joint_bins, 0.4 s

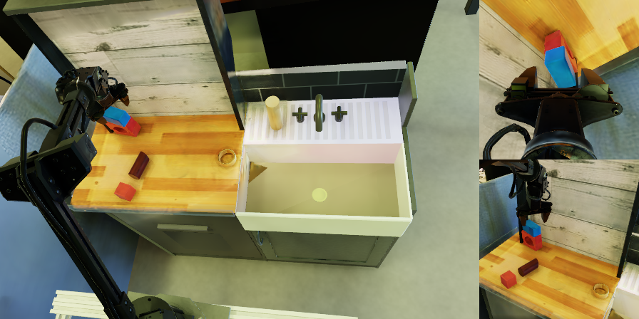R joints 24 35 -13 17 47 -39, 417 214 117, 23 31 -92, -80 60 0, 54. Camera 11 -251 700, 44 24 -87, 15 -97 -19

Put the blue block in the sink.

129 133 127 131 122 127 252
